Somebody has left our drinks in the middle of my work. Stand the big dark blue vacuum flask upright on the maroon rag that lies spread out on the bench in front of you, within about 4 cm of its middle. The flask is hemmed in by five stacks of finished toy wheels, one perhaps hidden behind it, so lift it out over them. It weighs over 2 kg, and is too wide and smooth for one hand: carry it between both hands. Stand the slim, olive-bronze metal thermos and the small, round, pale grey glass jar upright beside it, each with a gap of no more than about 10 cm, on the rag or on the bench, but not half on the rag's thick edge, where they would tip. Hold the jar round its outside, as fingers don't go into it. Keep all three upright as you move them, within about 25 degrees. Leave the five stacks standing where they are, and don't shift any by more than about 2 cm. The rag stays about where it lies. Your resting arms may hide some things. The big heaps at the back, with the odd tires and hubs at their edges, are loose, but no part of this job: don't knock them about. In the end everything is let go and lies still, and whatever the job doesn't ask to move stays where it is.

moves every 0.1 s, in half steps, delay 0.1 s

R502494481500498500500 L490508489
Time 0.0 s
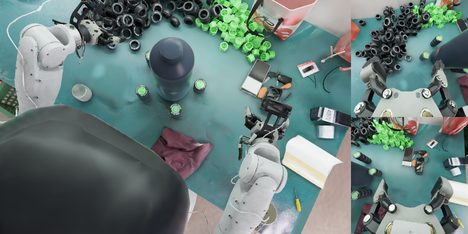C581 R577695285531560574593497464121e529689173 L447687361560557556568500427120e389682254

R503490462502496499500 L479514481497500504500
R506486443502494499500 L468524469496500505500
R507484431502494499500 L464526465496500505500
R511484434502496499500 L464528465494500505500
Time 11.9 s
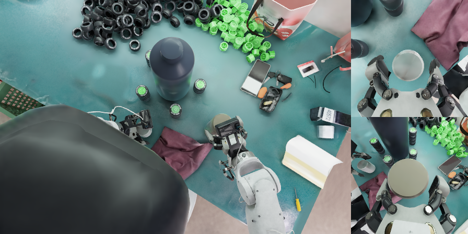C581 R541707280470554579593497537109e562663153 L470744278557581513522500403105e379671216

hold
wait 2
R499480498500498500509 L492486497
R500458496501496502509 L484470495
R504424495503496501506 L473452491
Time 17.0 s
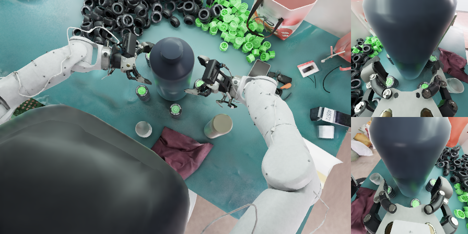C581 R512699324410524537538498592120e562633240 L482698329597521491490503401119e367660280

R485502506500500500494 L517500498500500500494
R485502506 L515500499e505492513
R483502506 L515500499e504490516
R488502504 L507502501
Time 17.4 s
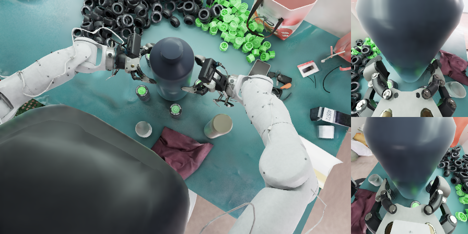C581 R509700326411525538538498592112e561633241 L486698329598520491491503400111e369661282

R495500503503500501489 L503500501500500500490
R496500502503500501489e489494510 L501500502498500501490
R494500501500500500482e489492510 L503500501500500500482
R493502499499498498487 L503502501500500500487
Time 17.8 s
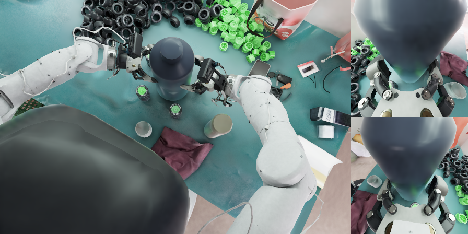C581 R509700326411524539539497592104e560633242 L487698329597521491490503401100e370660283

R493502499500498500488 L502502499500500500492e497492508
R491500500500498500488 L502502504e497492508
R491500500 L502500504
R491502500 L502500504
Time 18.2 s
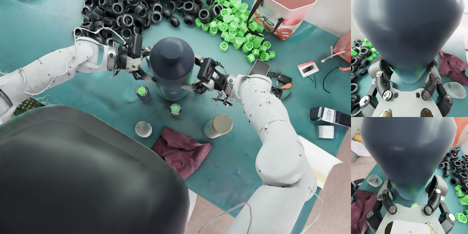C581 R509700326411524538539497592104e559633242 L487698328597520490490503401094e369660284

R491502500 L502500504501498502506
R491500500 L502500504
R490500498 L502500504
R491502500 L502500504
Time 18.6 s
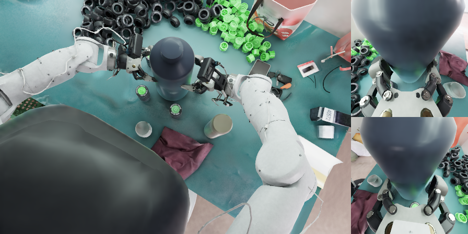C581 R509700326411524538539497592103e559633242 L487698328597521491490503401094e369659284

R491502500 L502500504
R490500498 L502500504
R489498501500498500505 L504498503
R488494502 L506494504
R484486504 L508486503
R482480505 L512478501
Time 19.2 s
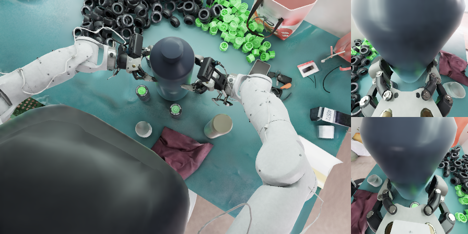C581 R509700326411525538539498592103e559632242 L487698328597522491490502401094e369659284

R479470504 L512468501
R478460505 L513458500
R478446505504498507500 L512444501501500493500
R477440507504498507500 L512432501502500490500
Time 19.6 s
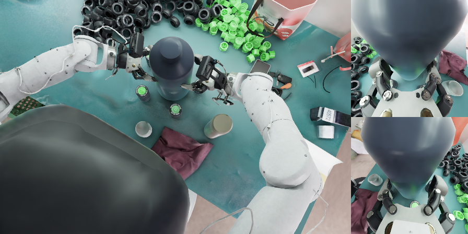C581 R509698326412528538539497592103e560629242 L487697328596526491491502400094e368658284

R479452507502498508500 L513444500502502490500
R500500500500500500500 L500500500500500500500
R500500500 L500500500
R496494502
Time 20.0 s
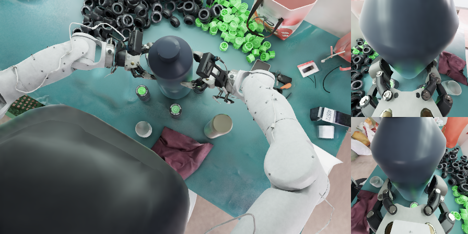C581 R509694327412527538539497592102e561626242 L486695329596525492491502400092e367656285

R493496499 L502496499
R493496499 L502496499
R493496499 L502496499
R493496499
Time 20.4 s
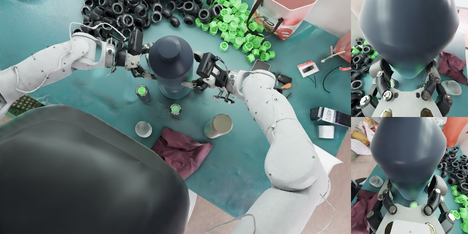C581 R509694327412528538539497592102e562626242 L486695329596526492491502400091e367657285

R493496499
R496502500502500504514 L503500501499500498514
R496508502 L505504502498502496506
R498516501500500504500 L505514506500502496511
R496516500500500504496 L503518510501502497506
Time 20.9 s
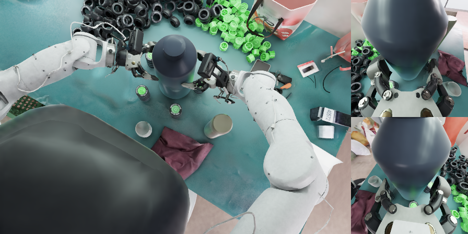C581 R510695327412527539540497592114e561627242 L487694329597524490490502401100e368657285

R495518498500500504494 L502516508500502500505
R494514496 L501512506
R494516496 L501510506500500500507e506494512
R495516496 L501512506499502498507e507494514
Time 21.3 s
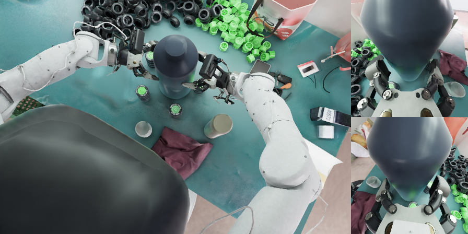C581 R511697328412524541541497591111e560631242 L488696330597521489488503401106e371659286

R496518497499500503500 L498516510500502500505
R496514497 L499514507
R496508497 L499508503
R495500498 L498508501
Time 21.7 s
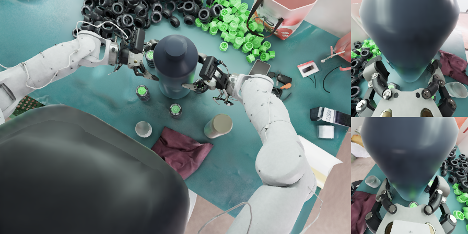C581 R511700328412523541541498591111e559633242 L489697331597520488487503401112e372658288

R495500498 L498508501
R496500497 L498508501
R496500497 L496506502
R496500497 L498506501
R496500497 L498504501
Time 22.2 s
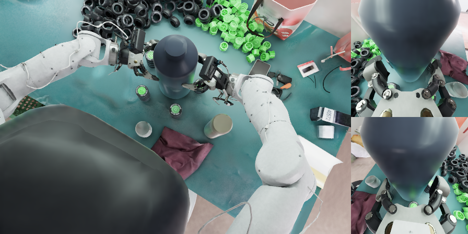C581 R511700328412523541541498591111e559633242 L489698331597521488487503401112e372658288

hold
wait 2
R499500498 L505500497500500500496
L511500495
R501500497 L510498493
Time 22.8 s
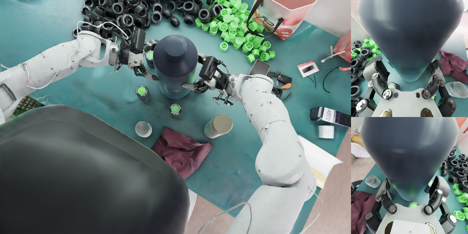C581 R511700328412523541541498591111e559633242 L489698331597521488487503401111e372659288

R501500497500498500490 L508498494499500498491
R499500498500498500490 L507498496499500498491
R496500500500500500483 L507498496500500500484e501492511
R493502499500500500486 L504500500500500500488e499488512
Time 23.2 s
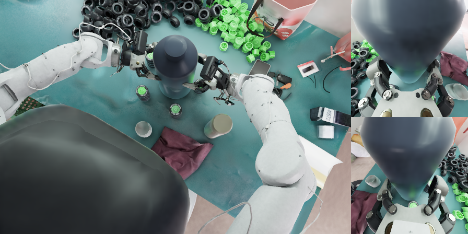C581 R511699328412523541541497591105e559633242 L490698330597521488487502401101e373659288

R495502498500498500487 L503498496502502499492
R495502498500498500488 L503498496502502499493
R493502499500498500488 L503498496500502500493
R490500498 L503496496
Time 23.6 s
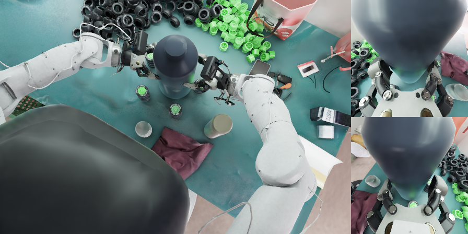C581 R512699328412523541541497591103e559633242 L490699331597521488487503401097e372658289

R490500498 L503496496499502498504
R490500498 L503496496
R491500500 L505498497
R493502499 L505498497
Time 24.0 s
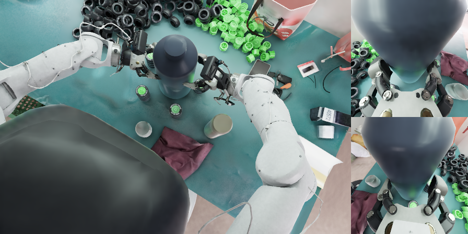C581 R512699328412524541541497591102e559633242 L490699331597521488487503401096e373658289

R490500498 L504498495
R490500498 L503498496
R490500498 L503498496
R489498501501498502505 L506494495
R488496502 L508492494
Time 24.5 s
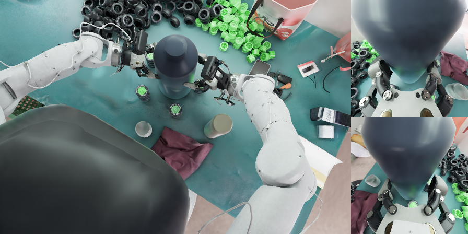C581 R512699328412524541541497591102e559633242 L490699331597521488487503401096e373658289

R487494505 L510488493
R485490506 L513484491
R485484506 L515478490
R483480506 L515472490
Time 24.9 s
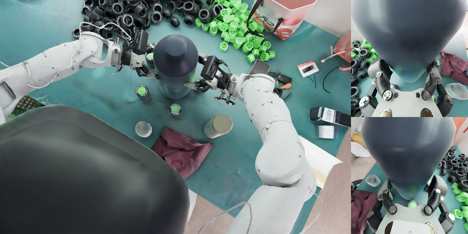C581 R512699328412524540541497591102e559633242 L490699331597523488487502401096e372657289

R482482505 L514472488
R482482505 L514474488501502493500
R482482505 L515474490501502493500
R484482504 L515474490499502494500
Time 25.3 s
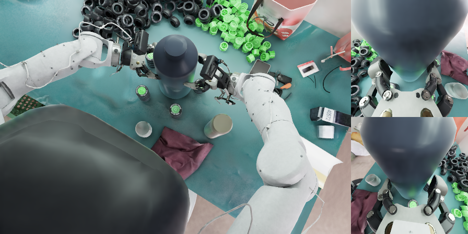C581 R512699328412526540541497591102e560632242 L490699331596524489488502401096e372657289

R483482506 L515474490499504494500
R483482506 L515474490500504491500
R482482505 L515474490500502491500
R482482505 L515474490500502491500
